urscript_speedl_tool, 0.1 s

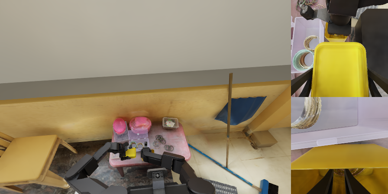R -18 1252 432, 0 100 9, 100 0 3, 19. L -164 1112 411, 58 81 5, 10 -1 -100, 89. Camera 1280, -2 71 70, 100 2 0

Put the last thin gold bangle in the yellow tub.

speedl(in_tool([0.019, -0.005, -0.126, 0.00, 0.17, -0.04]), a=5) # right
rq_move(203) # right
speedl(in_tool([0.000, 0.000, 0.000, 0.00, 0.00, 0.00]), a=5) # left
rq_move(133) # left
